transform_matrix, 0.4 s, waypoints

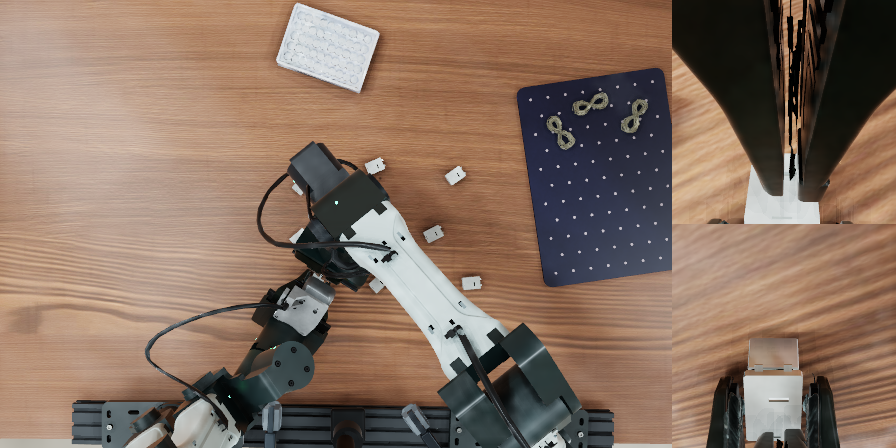R 226 40 44, -43 24 -87, -51 -86 1, 4. L 206 54 14, 68 -40 -61, -51 -86 0, 23. Camera 294 17 894, 0 1 -100, 2 -100 -1
right matrix: 0.749 -0.507 -0.428 0.226 -0.447 -0.862 0.239 0.040 -0.490 0.012 -0.872 0.044; gripper: 0.004
left matrix: 0.530 -0.506 0.680 0.206 -0.309 -0.863 -0.401 0.054 0.790 0.002 -0.614 0.014; gripper: 0.023

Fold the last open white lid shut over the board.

right matrix: 0.761 -0.508 -0.404 0.224 -0.456 -0.861 0.225 0.040 -0.462 0.013 -0.887 0.044
left matrix: 0.510 -0.505 0.696 0.206 -0.299 -0.863 -0.406 0.053 0.806 -0.001 -0.592 0.030; gripper: 0.039
